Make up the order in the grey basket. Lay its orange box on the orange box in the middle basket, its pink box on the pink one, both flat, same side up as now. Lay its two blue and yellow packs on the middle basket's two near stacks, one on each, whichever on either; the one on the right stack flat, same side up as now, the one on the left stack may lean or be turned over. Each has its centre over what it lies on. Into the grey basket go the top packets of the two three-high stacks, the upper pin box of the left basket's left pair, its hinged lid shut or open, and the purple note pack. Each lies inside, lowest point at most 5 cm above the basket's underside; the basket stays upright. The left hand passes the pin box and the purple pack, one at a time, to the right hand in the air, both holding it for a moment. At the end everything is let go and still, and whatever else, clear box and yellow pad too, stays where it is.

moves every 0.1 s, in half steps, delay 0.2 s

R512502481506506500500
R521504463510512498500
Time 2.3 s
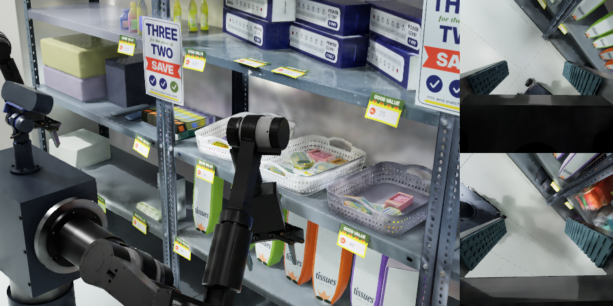C522 R522685552523595521597479490086 L354687730521596521597481488086 E500524

R536504438517522497500
R547504421524530498500
R555506409531536499500
R562508402535540498500
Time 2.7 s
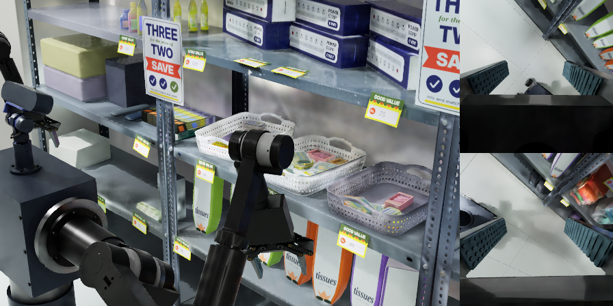C522 R529685542527592527595479476086 L354687730521596521597481488086 E500524

R562510405538540497500
R561508409539538496500
R556506423537532496500
R548504438532526498500
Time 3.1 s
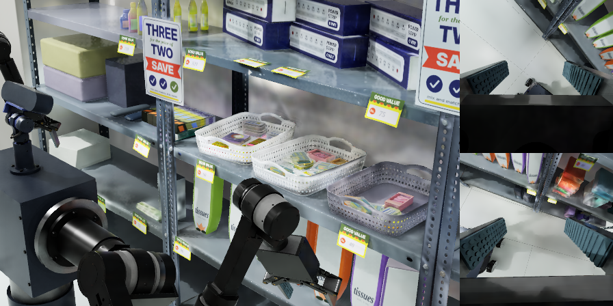C522 R542687521540582541583487446086 L354687730521596521597481488086 E500524

R533502457525518499500
R522502471517512499500
R511502486508506500500
hold
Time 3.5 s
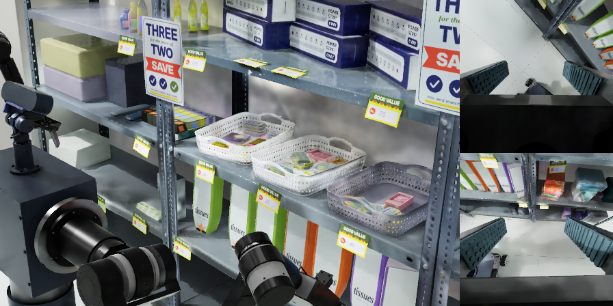C522 R551687509549572550572499430086 L354687730521596521597481488086 E500524

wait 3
B504502502
B509505504
B513507505
B516508504
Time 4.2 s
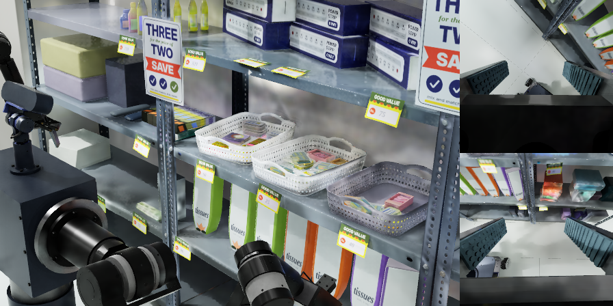C522 R552687508550570551570501429086 L354687730521596521597481488086 E500524

B517508505
B517508505
B517508505
B517509505
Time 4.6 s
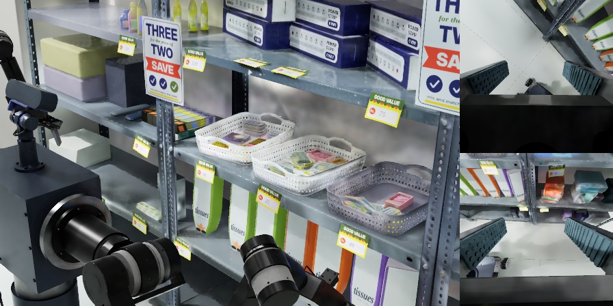C522 R554687514550570551571501430086 L354687734521596521598481489086 E500524

B517509505
B517509505
B517509505
B517508506
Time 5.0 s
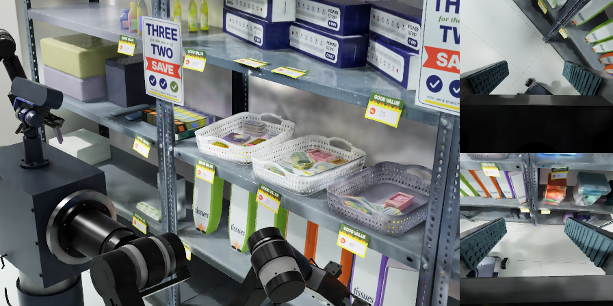C522 R557687521549570552572501430086 L355687739521596521598481490086 E500524

B517508505
B516508505
B516508505
B517509506
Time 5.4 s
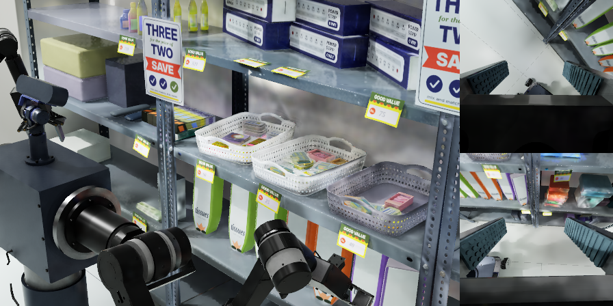C522 R559687527548570552572501431086 L355687743521596521598481491086 E500524

B517509506
B517509505
B517509505
B517508505
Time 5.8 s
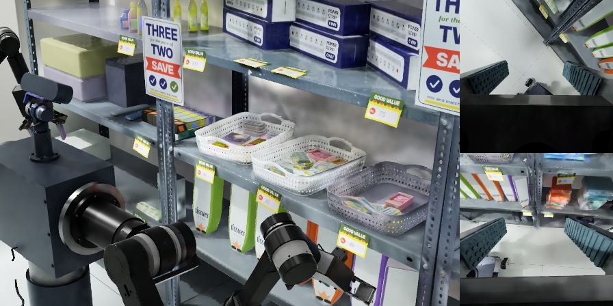C522 R561687533548570552573501432086 L355687747520596521598481492086 E500524

B517508505
B517508505
B517508505
B517509506
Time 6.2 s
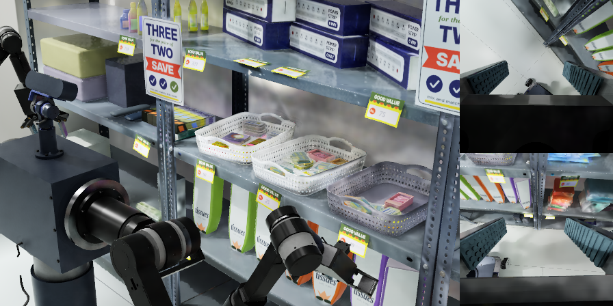C522 R563687540547570553574501432086 L355687752520596522598481493086 E500524

B517509506
B517509505
B517508505
B517508505
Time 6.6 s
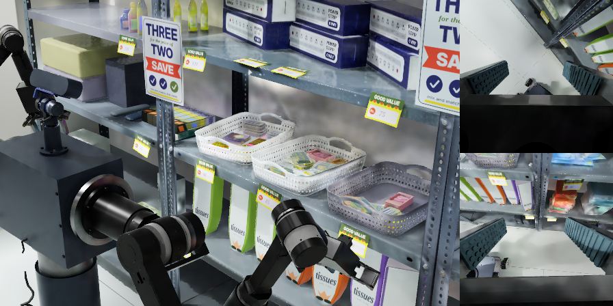C522 R566687546547570553574501433086 L355687756520596522598481494086 E500524

B517508505
B516508505
B517509505
B517509506
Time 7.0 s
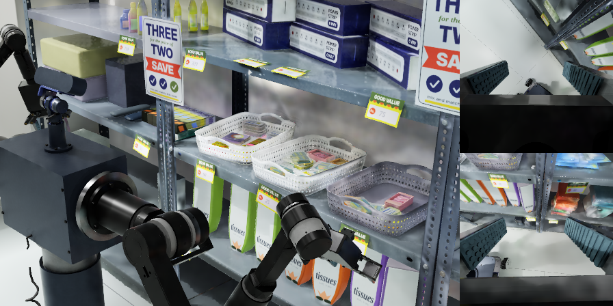C522 R568687554546570554575501434086 L355687761520596522598481495086 E500524

B517509506
B517508505
B517508505
B517508505
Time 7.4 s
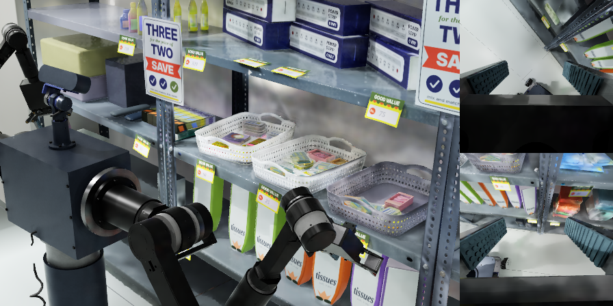C522 R570687560546570554576501435086 L355687766520596522598481496086 E500524

B517508505
B517509505
B517509505
B517509505
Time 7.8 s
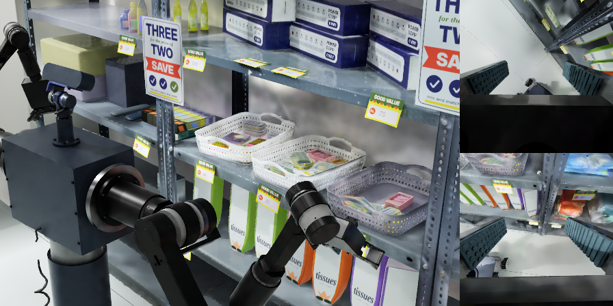C522 R572687567545570555577501436086 L355687770519596522598481497086 E500524

B517508505
B517508506
B516508506
B516508505
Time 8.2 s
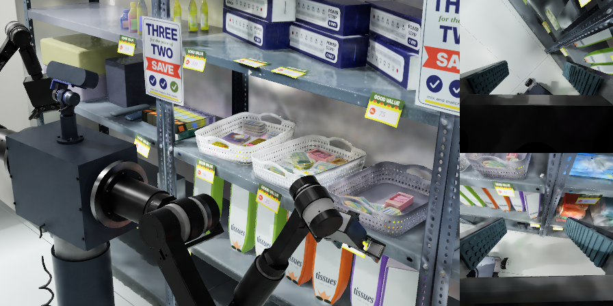C522 R574687573545570555577501436086 L355687774519596523598481498086 E500524

B516508505
B517508505
B517509505
B517509505
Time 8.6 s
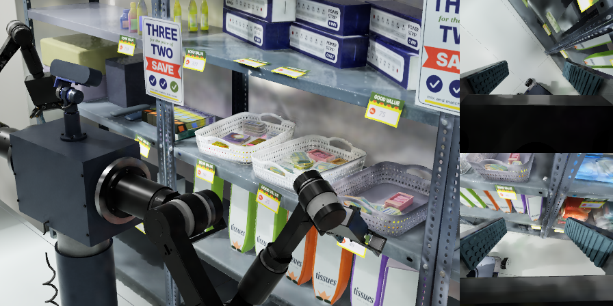C522 R575687579544570556578501437086 L355687778519596523598481499086 E500524

B517509505
B517508506
B517508506
B517508505
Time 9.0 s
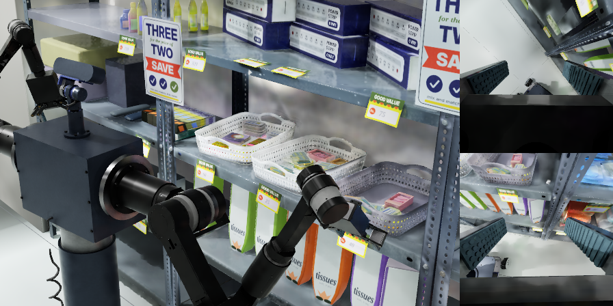C522 R577687586544570556578501438086 L354687783519596523598481500086 E500524

B517508505
B517508505
B517508505
B517509505
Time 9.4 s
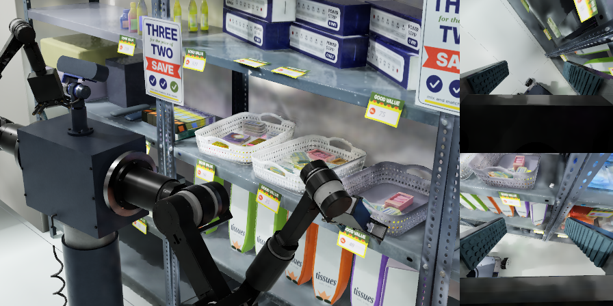C522 R579687593543570557579501439086 L354687788518596523598481501086 E500524

B517509505
B517509505
B517508506
B517508506
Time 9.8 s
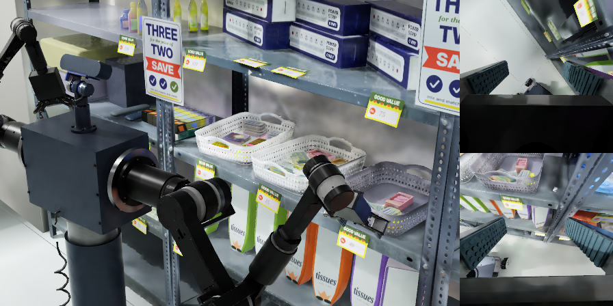C522 R581687600542570557580501440086 L354687792518596523598481502086 E500524

B517508505
B517508505
B517508505
B517508505
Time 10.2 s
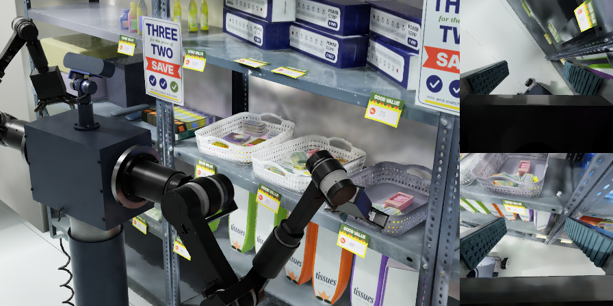C522 R582687607542570557580501440086 L353687797518596524598481503086 E500524

B517509505
B517509505
B517509505
B517508506
